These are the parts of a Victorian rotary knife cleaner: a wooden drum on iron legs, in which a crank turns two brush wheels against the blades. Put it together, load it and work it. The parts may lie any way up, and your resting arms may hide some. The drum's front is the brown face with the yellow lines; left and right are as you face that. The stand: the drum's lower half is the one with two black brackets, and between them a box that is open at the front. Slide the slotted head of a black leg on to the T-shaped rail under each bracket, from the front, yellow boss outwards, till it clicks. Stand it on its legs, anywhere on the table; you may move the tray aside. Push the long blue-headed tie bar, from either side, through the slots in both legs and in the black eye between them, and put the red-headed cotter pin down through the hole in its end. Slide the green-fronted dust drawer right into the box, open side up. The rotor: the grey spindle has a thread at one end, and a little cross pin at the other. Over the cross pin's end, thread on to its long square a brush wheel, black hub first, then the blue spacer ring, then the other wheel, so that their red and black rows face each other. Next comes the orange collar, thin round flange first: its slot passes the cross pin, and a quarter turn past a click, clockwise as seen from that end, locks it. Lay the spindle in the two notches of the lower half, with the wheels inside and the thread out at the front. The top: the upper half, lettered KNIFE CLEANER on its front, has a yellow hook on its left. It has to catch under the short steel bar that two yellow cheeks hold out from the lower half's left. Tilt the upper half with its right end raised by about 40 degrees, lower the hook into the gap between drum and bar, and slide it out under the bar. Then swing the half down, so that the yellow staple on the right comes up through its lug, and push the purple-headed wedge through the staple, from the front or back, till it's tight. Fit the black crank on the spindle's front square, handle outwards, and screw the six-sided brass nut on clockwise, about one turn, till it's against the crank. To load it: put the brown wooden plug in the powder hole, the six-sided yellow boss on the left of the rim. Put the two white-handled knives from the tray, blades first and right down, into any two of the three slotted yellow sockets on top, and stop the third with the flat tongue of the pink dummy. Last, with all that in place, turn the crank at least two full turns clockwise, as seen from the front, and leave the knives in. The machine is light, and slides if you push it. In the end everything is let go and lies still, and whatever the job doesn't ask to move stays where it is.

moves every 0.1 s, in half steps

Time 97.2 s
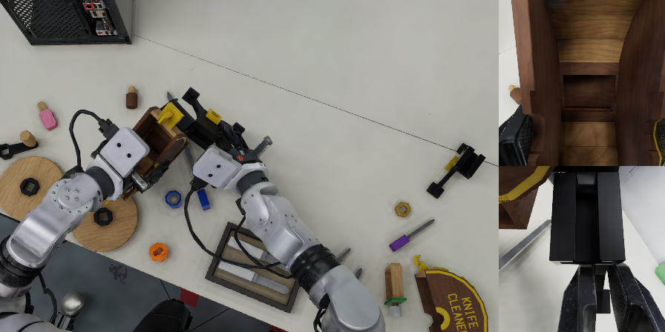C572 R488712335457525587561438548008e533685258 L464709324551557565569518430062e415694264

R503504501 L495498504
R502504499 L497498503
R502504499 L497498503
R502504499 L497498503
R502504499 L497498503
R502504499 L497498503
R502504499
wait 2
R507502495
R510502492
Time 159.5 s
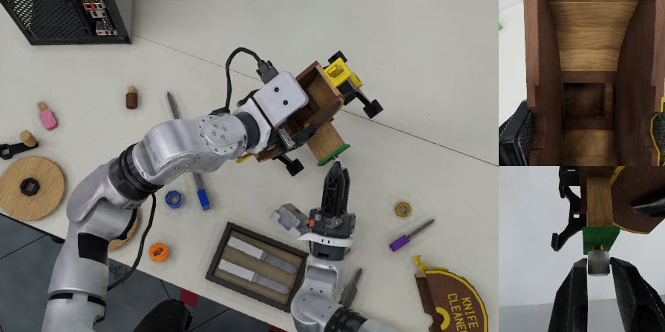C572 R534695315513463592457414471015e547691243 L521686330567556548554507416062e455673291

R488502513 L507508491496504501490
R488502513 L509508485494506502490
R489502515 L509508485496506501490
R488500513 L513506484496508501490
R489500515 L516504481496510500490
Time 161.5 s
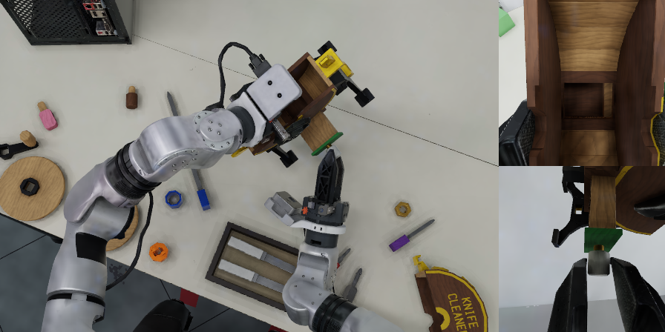C572 R532695319514462592456415472016e544691247 L518686333564556552558509419062e454673292

R500500500 L523508467494514500490
R499500498 L523508467493514499490
R499500496 L524506469493514499490
R500500494 L524508469491514499490
R498500494 L522508469491514499490
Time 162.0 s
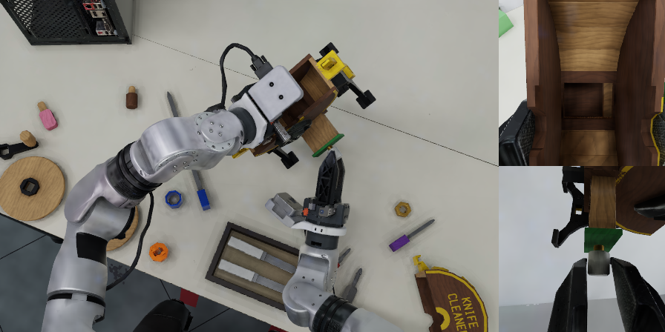C572 R532695318515462591456415472016e544691247 L519686333565556551557509418062e454673292

R496500495 L520508470491512499490
R496500495 L519506473494512500490
R495500493 L519506473494512500490
R495498493 L518506475494512500490
R495498493 L518506475494510500490
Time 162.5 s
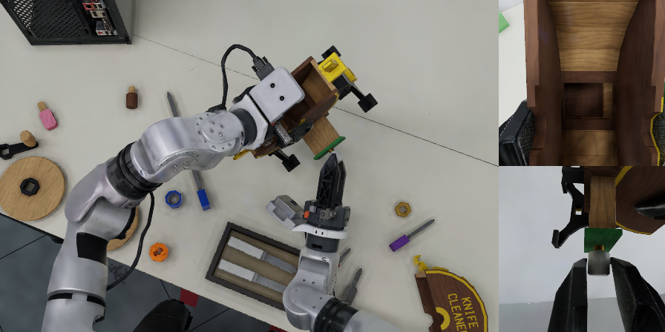C572 R533695317516463592456414473016e545691246 L519687332566557550556508417062e454673292

R493498494 L517506478496510500490
R493500492 L515506479496510500490
R493498492 L515506479496508500490
R491498495 L514506481496508500490
R499502477502492499490 L512506482496508501490
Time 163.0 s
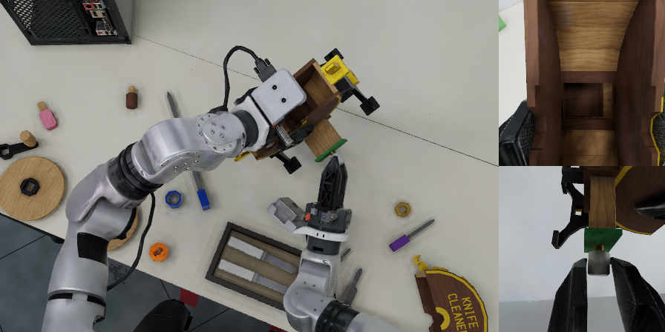C572 R533695316516463592456414473016e546691245 L520687331567557548554507416062e454673292

R505506459502486499490 L511506485496508500490
R502504467502488499490 L509504490
R491502484502490499490
R491502493502494499490 L495500509503496503490
R491502493 L495500509
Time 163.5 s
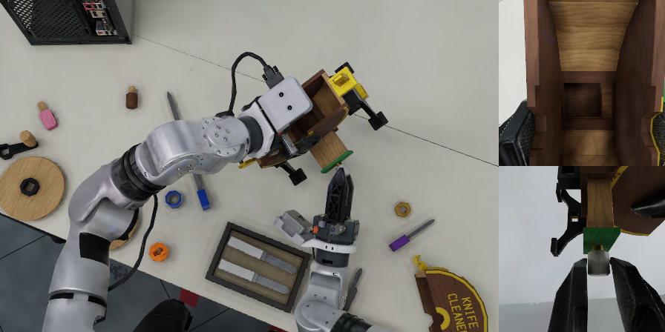C572 R535696312513464592458414472015e549691241 L523688327569558543550504413062e455674291

R491500493 L496498506
R491500493 L496498506
R491498495 L497496508
R492498497 L497496508
R495498498 L497496508
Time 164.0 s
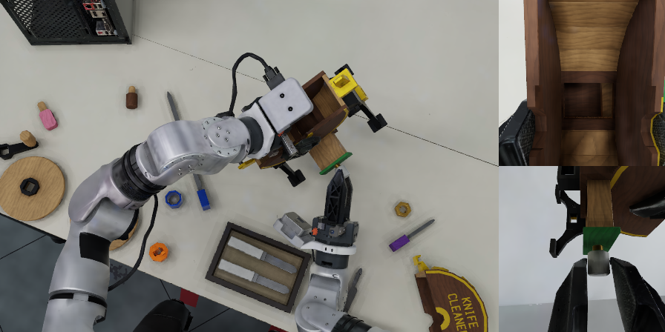C572 R535696311512464592457414472015e549691241 L522688327569559542549504413062e455673291

R495498498 L497496508
R495496498 L497496508
R496498500 L497496508
R496498500 L497496508
R491500499501504502490 L497496508
R486504497501508504490 L497496508
R488504498501508502490 L497496508
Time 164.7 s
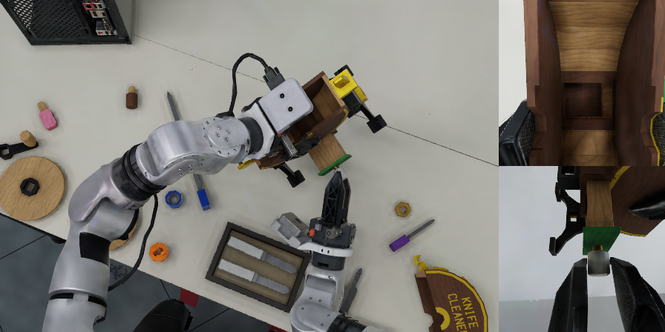C572 R534697311514463592456414473015e548692241 L522688327569559542549504413062e455673291

R489500504 L499496507
R487498512 L499494507
R488498513 L500494506
R487498516 L501494504
R487498516 L504494500
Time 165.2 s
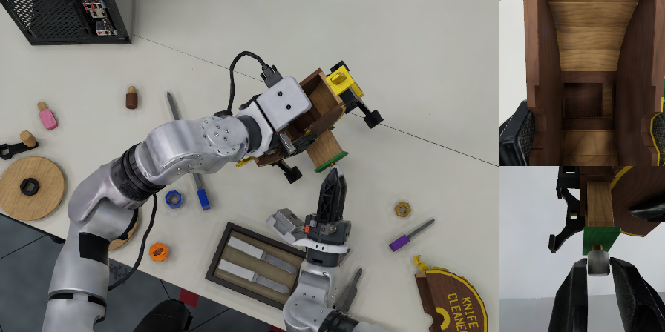C572 R533697312516463591455415473015e546693243 L521688328567559544551506414062e455673291

R487498516 L506496498
R487498516 L507496495
R484496519 L509496494
R484498519 L510496492
R484498519 L513498488498504494490
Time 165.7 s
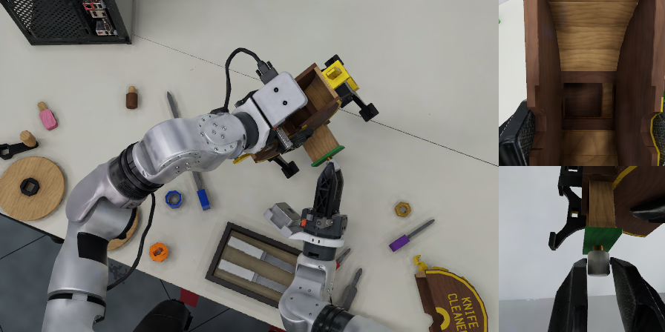C572 R532697314516462591454415473015e544693245 L520688330566559547553507416062e454673292

R483496522500496504490 L516498485496506495490
R482496520498496505490 L517498483496508495490
R480498521499496507490e486506508 L519500482496508495490
R481498523498496505490e484508509 L520500479496508495490
R500500500500500500490 L521500478496510495490
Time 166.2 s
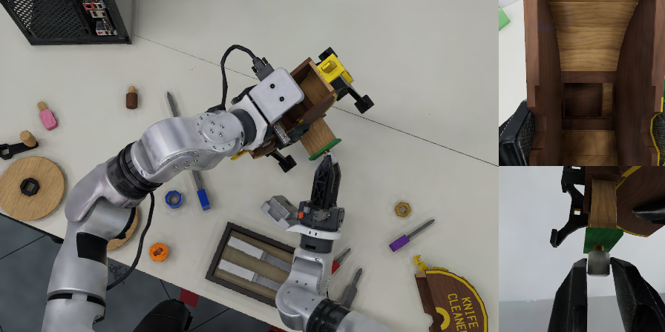C572 R531696317517462591454415473016e543694246 L519687332564558550556509418062e454673292

R500500500 L523500476494512496490
R496500501 L522502474494512496490
R494500507 L519502477494510496490
R491500506 L517500478497510497490
R494500500500498504490 L516500481497510497490
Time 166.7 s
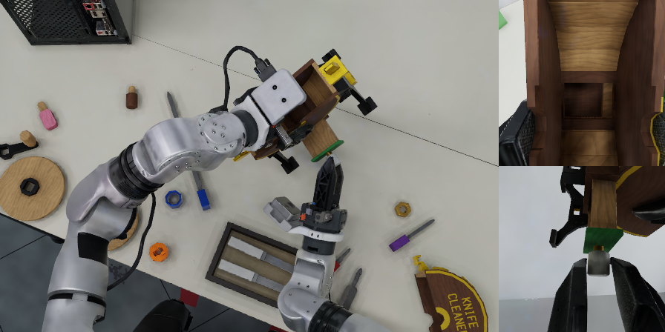C572 R532696316517462591453416473016e543694245 L520687331565558549555508417062e455673292

R497502497499498507490 L516502481495510498490
R497502493499496509490 L514502481495508498490
R497500493499496509490 L511500485497506497490
R496500491500496511490 L508498488497506497490
R496500491500496511490 L504498494
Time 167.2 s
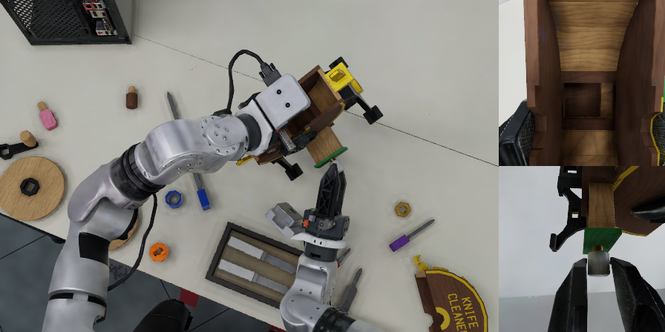C572 R533697314518462590456415472016e544695243 L522688328568558544551506414062e455673291

R492500501497496508490
R489500509495500504490 L497498508
R484500515494500502490 L495498509
R485500517494502502490 L495498509
R484500519494498502490 L496500506
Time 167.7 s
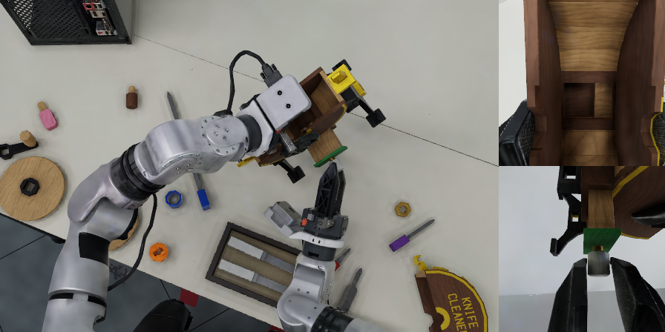C572 R533696314520463591456414474016e544694244 L522687328569558544551505414062e455673291

R482502520494496502490
R483502522493494503490
R481504523493492503490e494500507 L500504500
R481506523493492505490e493504503 L503506497
R479504523498492505490 L504506494
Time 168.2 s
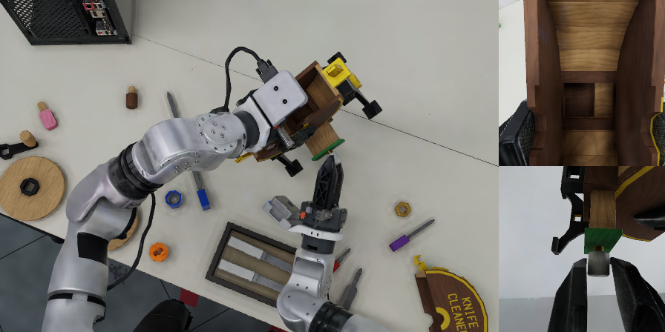C572 R532695317518463591455415475016e543694245 L520687330567557547554507416062e454673292

R479504523499492507490 L507506491
R479504523499490507490 L507506486
R500500500500500500490 L510508483496506501490
R500500500 L513508480496508500490
R496500501 L513508480496508500490
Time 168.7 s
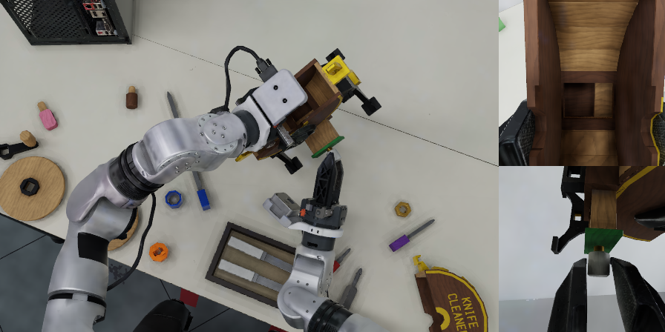C572 R532695318518462591454415473016e543695245 L520686331567556549555508416062e455673292

R494502507 L507508484494506502490
R494502507 L507508484494506502490
R492504501498496505490 L507510484494506502490
R493506494499496507490 L507510486494506502490
R492506497499496507490 L507508486494506502490
R491504495499498507490 L506504489496504501490
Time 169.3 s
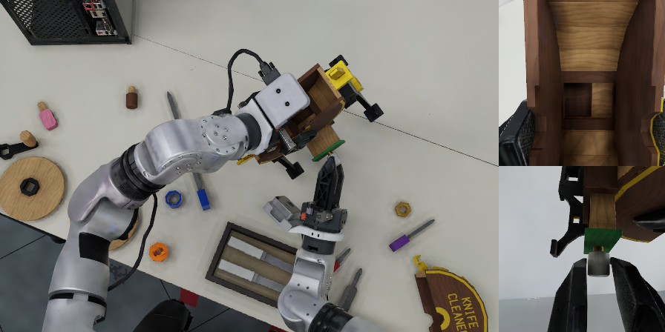C572 R532696316518462591455415473016e543695244 L521687329567558546553506415062e455673291

R491506495497498508490 L502502495
R491504495497498508490
R489502504496496506490
R487500510495496504490 L499498503
R484500515494496502490 L500500504
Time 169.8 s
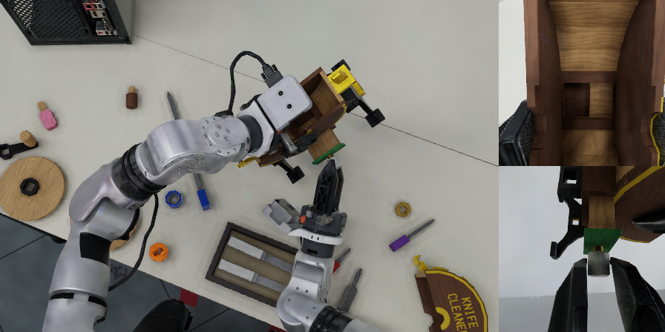C572 R532696315519463591456414474016e543696243 L522688328568559545552505414062e455673291

R485500517494496500490 L499500503
R483502517494494500490
R482502520494494502490
R482504520495492504490
R480504521495490504490e494504502 L501504497
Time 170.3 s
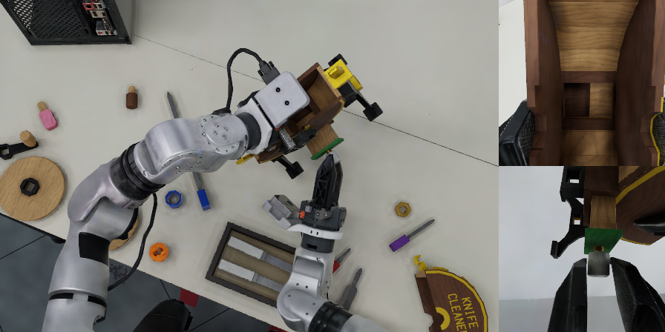C572 R532696317518464592455414475016e543695245 L521687330567558547554506416062e455673291

R480504521498492505490e490508502 L502504495
R480502521500492506490 L503504492
R480504521500494506490 L506504489497506499490
R480504519501494508490 L509504485497508499490
R480502519499496507490 L512504482497508499490
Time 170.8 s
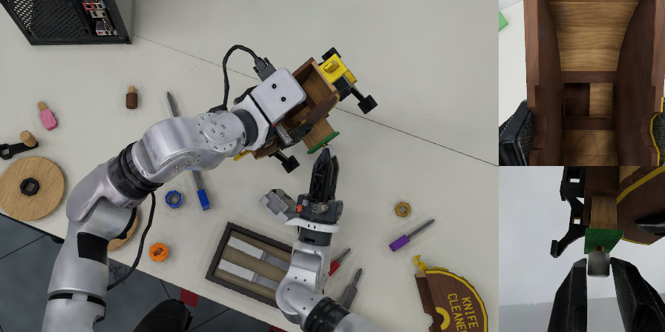C572 R530696320516461591456415472016e541696245 L519687332565558550556508417062e455673292

R480502519496498506490 L513506480495510498490
R480502519493498505490 L515506479495510498490
R500500500500500500490 L517506478495510498490
R500500500 L518508475495512498490
R496500500 L516508476493510499490
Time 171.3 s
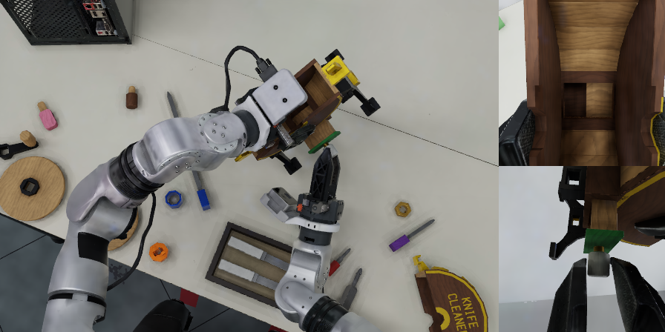C572 R531696320517460590454416471016e541697245 L520687331567557548554507416062e455673292

R493502505 L509506484496506500490
R491502506 L504506490
R497504488492498507490 L504506490
R501508471489496511490 L503504492
R498506475490496508490
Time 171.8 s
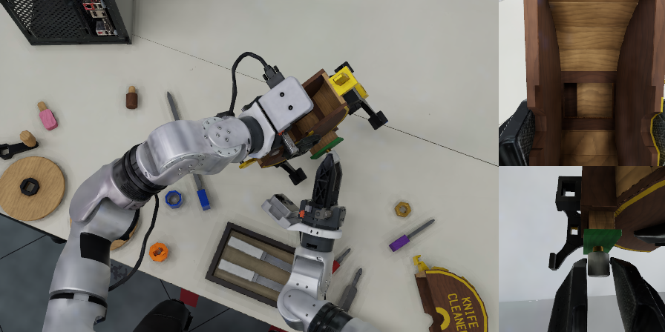C572 R532696317518463591457414474016e543696243 L523688327569558542550504413062e455673291

R496506489494498507490 L493500509
R493504499 L491498515504494500490
R494502500 L493496514504494500490
R496502501 L493496514504494500490
R494502502 L493496514504494500490
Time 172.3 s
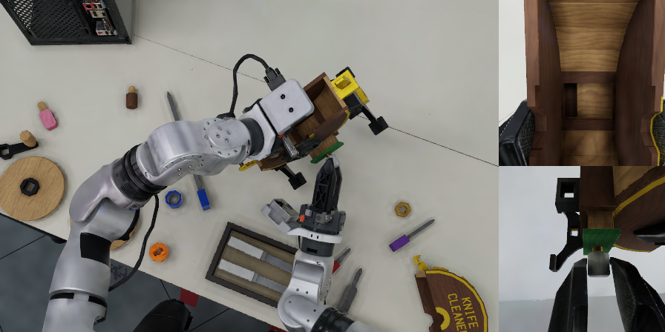C572 R531696316518465592458413475015e544696243 L523688326570559541549503413062e455674291

R496502501 L493496514504494500490
L493496514504494500490
R491502504 L494496513504496500490
R488504507497500503490 L494496513504496500490
R486504508 L494496513504496500490
R487504510 L496496510
R486502514 L497496510
R486502514 L499496507
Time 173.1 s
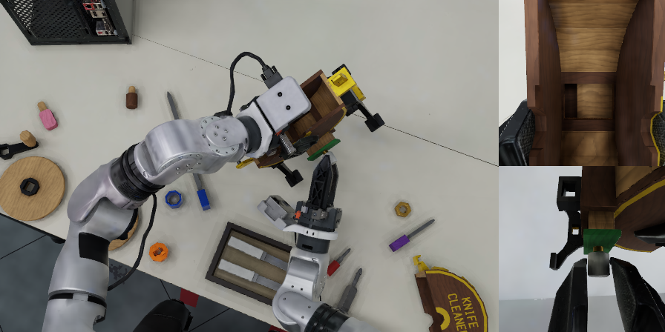C572 R530696317520466592458413476015e542696244 L522688328569559543550504413062e455673291

R485502517 L501498504
R483502517 L503498503
R485502517 L504498500
R483500517 L507498497
R481502518497496503490 L509498494
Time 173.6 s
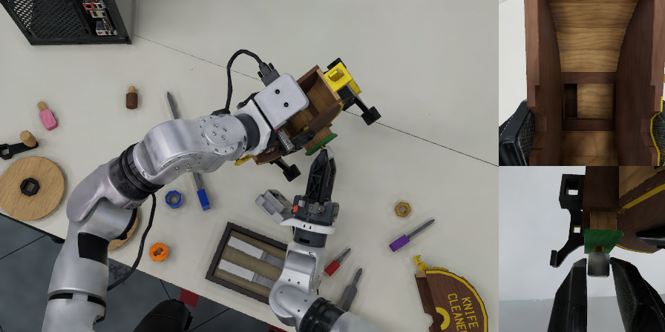C572 R529696319520465592457413477016e540696246 L521688329567558546552506415062e455673291

R481500518497496503490 L510500492
R484500513497496503490 L511500489
R487502510497494503490e493506499 L513500488
R486502508499494503490e495506498 L513500488497504497490
R486500508 L513500488497506497490
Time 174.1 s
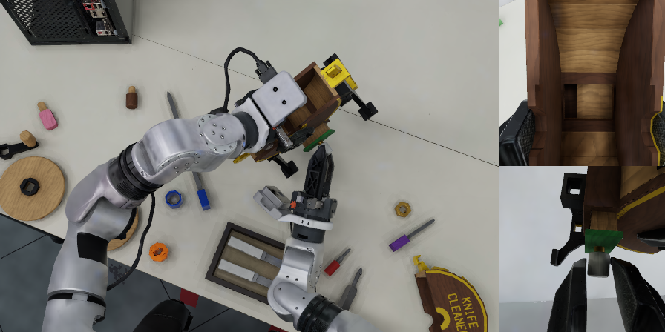C572 R529696321520466592458412477016e539697246 L520688330566558548554507416062e454673292

R487500505 L512500487497506499490
R489500504 L512500487497506499490
R489500504 L514500486497506499490
R488500503 L514500486497506499490
R491502499499496503490 L514500486497506499490
R496502495500498504490 L514500486497508497490
R497502493 L512500487497506497490
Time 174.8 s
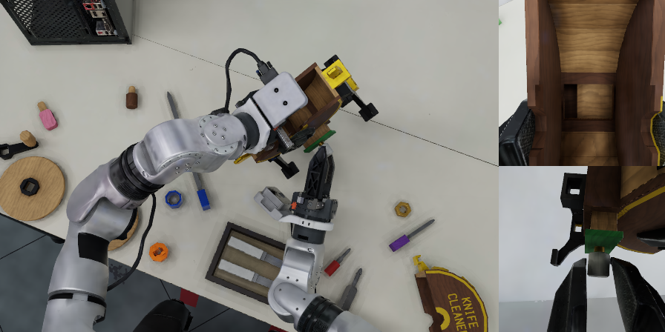C572 R529697320520466592458412477016e539697246 L520688330566558547554507416062e455673291

R498500490501496504490 L512500487497506499490
R499500487503496503490 L511498489
R497498488505496502490 L507498491
R492498497500498500490 L503496497
R489496504497502499490 L502496499
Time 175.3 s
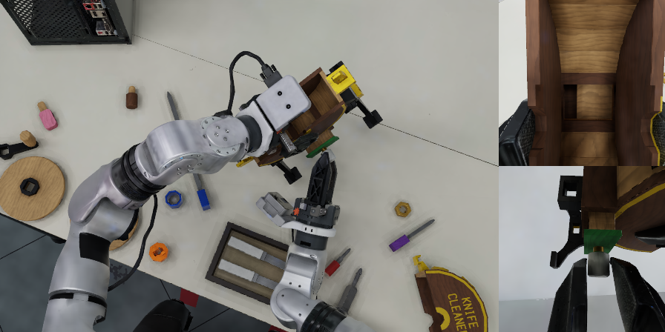C572 R530697318521466592459412476016e541697244 L522688328568558544551505414062e455674291

R489498509495498498490
R486498512492494497490
R484500515496490500490
R483502516501488502490
R481504516501492504490 L502504495
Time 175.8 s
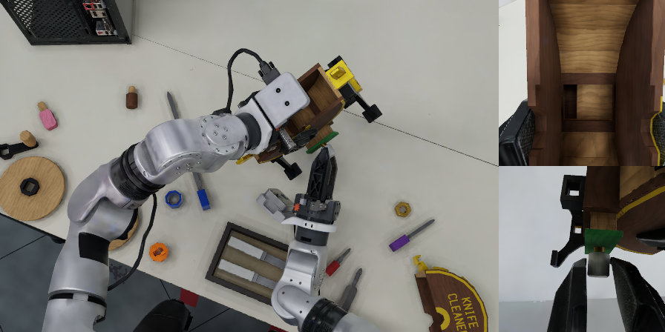C572 R530696320519466592457413477016e541696245 L521687330567557547553507416062e455673291

R480504515500496504490 L503504492
R484504509 L505504491
R488502507 L506504489
R488500507 L508502488497506499490
R488500507 L508502488497506499490
R488502507e492506501 L509502490
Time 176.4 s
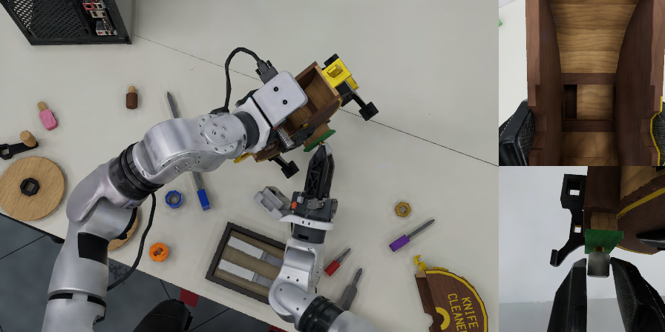C572 R529696321520466592458413477016e540697246 L520687330566558547554507416062e455673292

R488502507e491506499 L508502488
R488500507 L508502488
R488500507 L508502488
R487502505 L510504487497506499490
R491502499499496503490 L510504487497506499490
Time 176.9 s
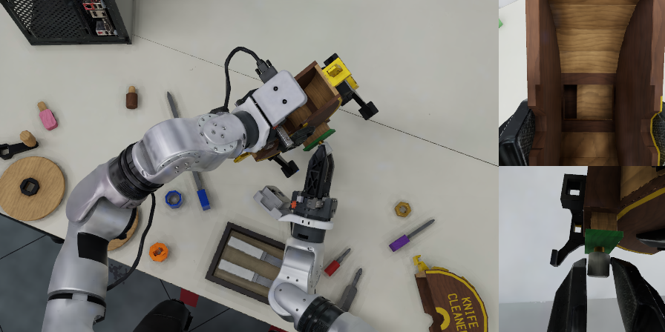C572 R529696321520466592458412477016e539697245 L520687330566558548554507416062e454673292

R493502494501498504490 L510504487
R493502492 L508504488
R494502490 L507502491
R494502490503496503490 L507502491
R500500500500500500490 L504502494
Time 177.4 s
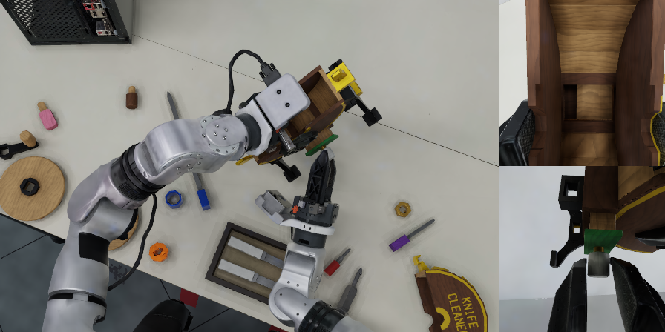C572 R530697319521465591458412476016e540698244 L521688329568558545552506415062e455673291

R500500500
hold
hold
R496502501
R502502488498496501490
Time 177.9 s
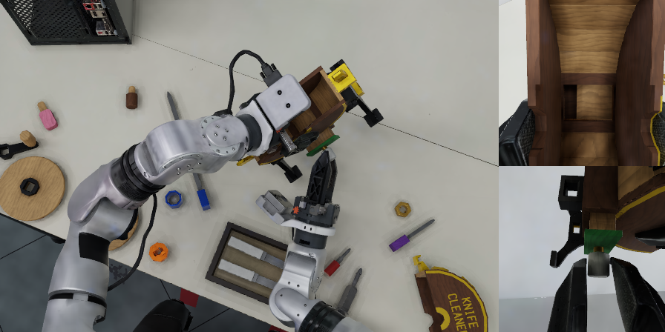C572 R530696319521465591458412476016e540698244 L522687329568558545551506414062e455673291

R507502474499492498490
R504502477499494498490
R499502487 L494502507
R499504496 L490500513501494504490
R499502496 L492498512503494503490
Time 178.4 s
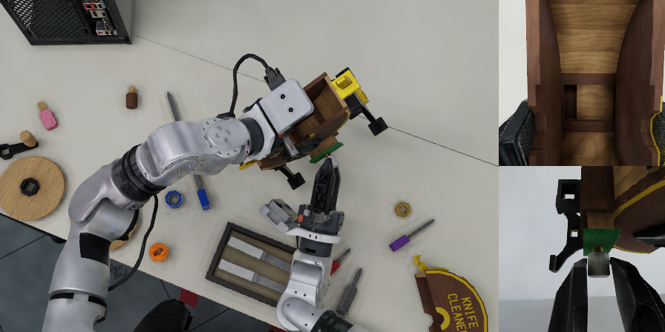C572 R531696316519466592458412476015e543698241 L523688326570558541548503413062e455674291

L492498512503494501490
L492498512503494501490
L492498512503494501490
L492498512503494501490
R496502501497496499490 L492498512503494501490
R494502507496494500490 L492498512503494501490
R490502513496496500490 L492498512503494501490
R488504513 L494500511503494503490
R490504513 L495500509
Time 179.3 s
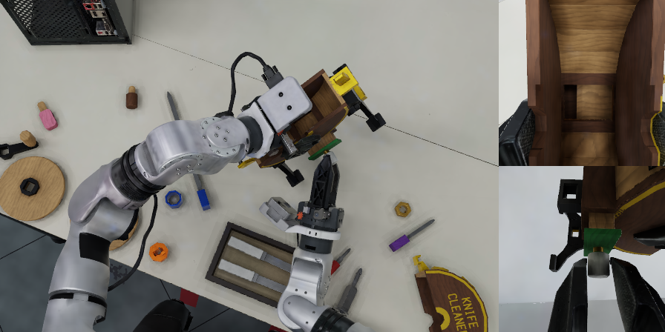C572 R530696317517467593457413477016e543697242 L522688327569558543550504414062e455674291

R490504513 L496502506
R487504516 L497500503
R488502513
R487502516
R487502516 L505500496
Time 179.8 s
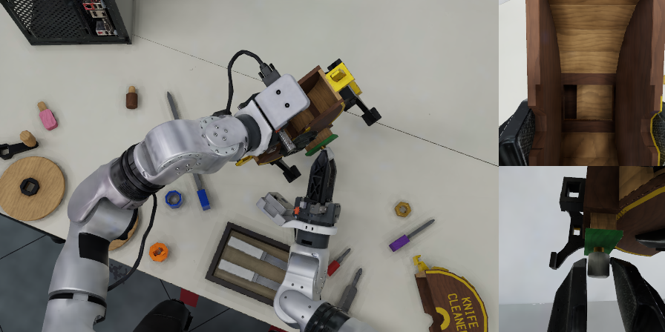C572 R529697319517467593457413477016e542697244 L521688329567558546553506415062e455673291

R487502516 L505502496
R489502511 L505502496
R492500507 L506500493
R491500506 L508500493
R491500506 L508502493
R491500506 L507502491
R493500505 L507500491
R493500505 L509500490
R491500506 L509502490
R496502500 L509502490
R498502494 L509500490
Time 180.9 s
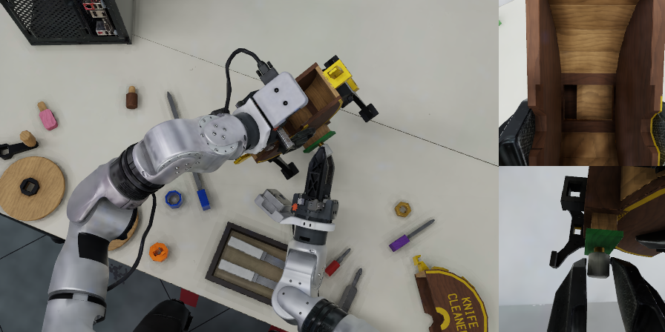C572 R529697320517467593457413477016e541697244 L520688330566558547554507416062e455673291

R501502491501498504490 L509500490
R501502487 L508500493
R501502487506496504490 L506500493
R498500490505496502490 L505498496
R495498498501500502490 L502496499
